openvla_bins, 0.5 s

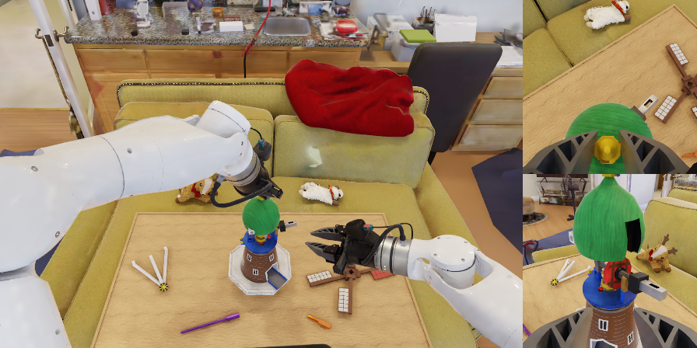R 128 164 836, -82 -7 56, 49 -58 65, 34. L 1 48 826, 27 37 89, 82 40 -42, 16. Camera 979, 2 -74 -68

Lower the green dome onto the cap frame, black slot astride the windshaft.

128 128 128 128 128 128 100 127 136 136 128 128 128 0
